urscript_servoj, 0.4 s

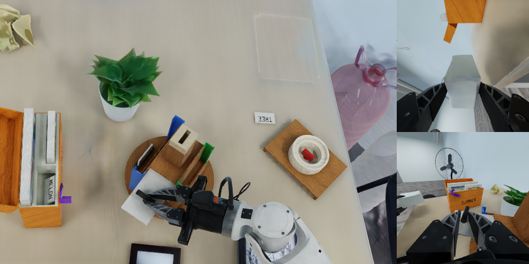R joints -88 -62 65 -113 16 22 37, 374 58 153, 35 90 -27, 93 -37 -1, 15. L joints -26 75 97 -108 43 34 64, 135 369 73, 78 63 0, 0 0 -100, 54. Camera 11 193 1170, 45 -21 -87, -9 -98 19
servoj([-1.5394, -1.0871, 1.1302, -1.9773, 0.2763, 0.3859, 0.6503]) # right
rq_move(207) # right
servoj([-0.4625, 1.3082, 1.7001, -1.8817, 0.7582, 0.5987, 1.1194]) # left
rq_move(83) # left

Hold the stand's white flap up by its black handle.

servoj([-1.5289, -1.1610, 1.2181, -1.8918, 0.5049, 0.5000, 0.7317]) # right
rq_move(255) # right
rq_move(214) # left
